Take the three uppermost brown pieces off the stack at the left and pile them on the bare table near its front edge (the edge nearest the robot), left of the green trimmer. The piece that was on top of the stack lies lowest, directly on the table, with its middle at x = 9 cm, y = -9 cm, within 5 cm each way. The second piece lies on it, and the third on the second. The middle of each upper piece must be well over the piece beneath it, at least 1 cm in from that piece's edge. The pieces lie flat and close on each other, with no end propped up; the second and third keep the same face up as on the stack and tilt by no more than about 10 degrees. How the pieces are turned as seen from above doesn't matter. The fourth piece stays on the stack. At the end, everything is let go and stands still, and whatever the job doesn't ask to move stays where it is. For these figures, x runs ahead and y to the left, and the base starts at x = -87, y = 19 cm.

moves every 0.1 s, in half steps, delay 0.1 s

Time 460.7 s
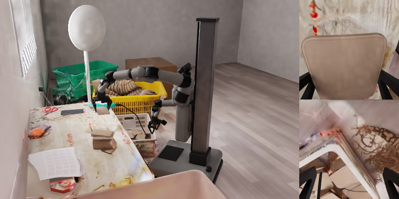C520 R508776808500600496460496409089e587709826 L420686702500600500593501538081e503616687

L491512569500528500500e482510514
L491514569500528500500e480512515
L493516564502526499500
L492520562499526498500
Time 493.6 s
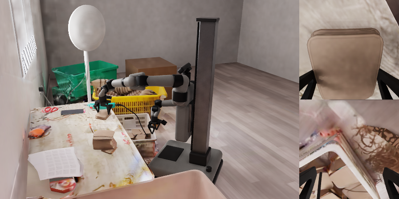C520 R508776808500600496460496409089e587709827 L414708744500600500595500469081e488631699

L498508501
L496508502
L498506501
L498506501
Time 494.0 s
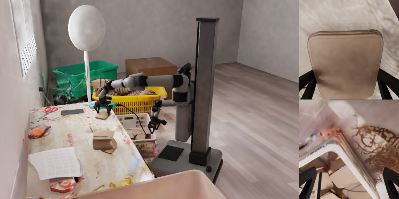C520 R508776808500600496460496409089e587709827 L414710744500600500595500469081e488632699

hold
L499502503501502502514
L499500503501502502509
L498498501500502500507
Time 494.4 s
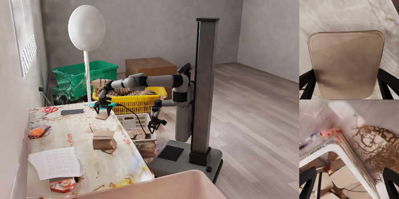C520 R508776808500600496460496409089e587709827 L414710744500600500595500469086e488633699

hold
hold
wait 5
L500484500
L500470500
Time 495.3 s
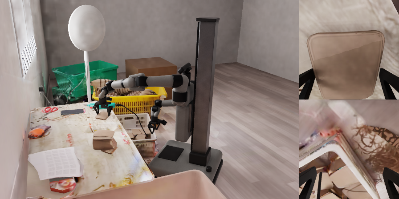C520 R508776808500600496460496409089e587709827 L414711744500600500595500468089e488632699

L502438499
L502410499
L513394494
L524392490
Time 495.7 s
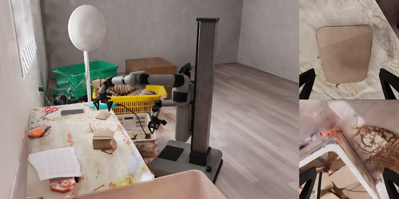C520 R508776808500600496460496409089e587709827 L415699744500600499594499467089e490628699

L529408487
L525426483
L514462487
L506488493
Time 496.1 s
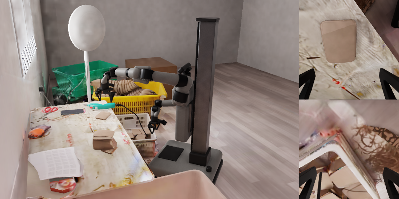C520 R508776808500600496460496409089e587709827 L419682742499600500594501466089e496620695

L503500497
hold
hold
hold
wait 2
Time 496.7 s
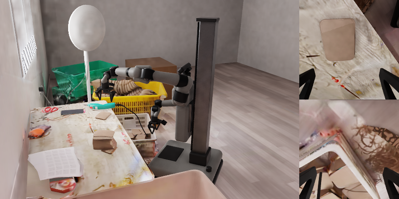C520 R508776808500600496460496409089e587709827 L420682742499600500594501467089e497619695

hold
hold
hold
hold
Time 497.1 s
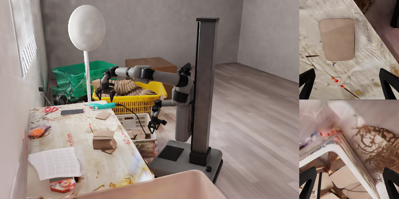C520 R508776808500600496460496409089e587709827 L420682742499600500594501467089e497619694

hold
hold
hold
hold
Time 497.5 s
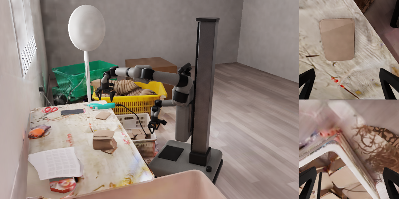C520 R508776808500600496460496409089e587709827 L420682742499600500594501467089e497619694

done
